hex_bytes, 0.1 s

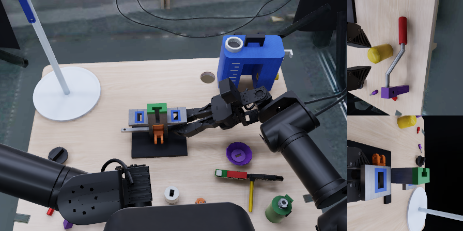R 9 854 505, -88 48 -4, -5 0 100, 18. L -161 804 289, -37 85 37, -92 -29 -25, 35. Camera 906, 0 84 54, 100 0 0

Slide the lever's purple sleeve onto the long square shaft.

800800800800800800FFF8908A47EF7B28117F2AEA
